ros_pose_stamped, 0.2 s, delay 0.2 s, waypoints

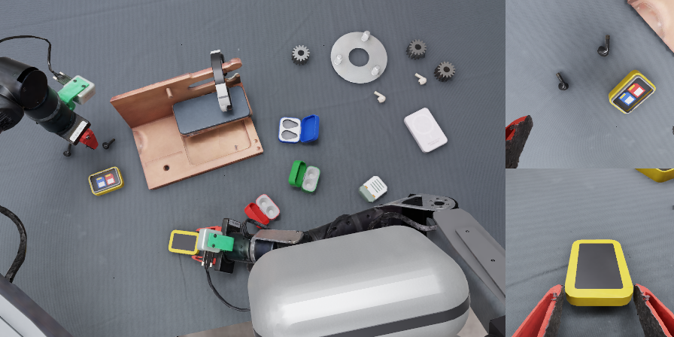R 272 181 26, 30 81 -51, 93 -36 -1, 47. L 528 373 154, 0 0 -100, -68 -73 0, 98. Camera 165 84 1024, 24 -5 -97, -21 -98 0
right_pose: {position: {x: 0.2723, y: 0.1811, z: 0.0258}, orientation: {x: -0.715, y: -0.492, z: -0.408, w: 0.284}}
right_gripper: {position: 0.0475}
left_pose: {position: {x: 0.5277, y: 0.3728, z: 0.1537}, orientation: {x: -0.930, y: 0.367, z: 0.000, w: 0.000}}
left_gripper: {position: 0.0985}

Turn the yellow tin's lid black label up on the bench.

right_pose: {position: {x: 0.2733, y: 0.1772, z: 0.0156}, orientation: {x: -0.749, y: -0.516, z: -0.342, w: 0.237}}
right_gripper: {position: 0.0453}
left_pose: {position: {x: 0.5279, y: 0.3722, z: 0.1537}, orientation: {x: -0.929, y: 0.369, z: 0.002, w: 0.002}}
left_gripper: {position: 0.0988}
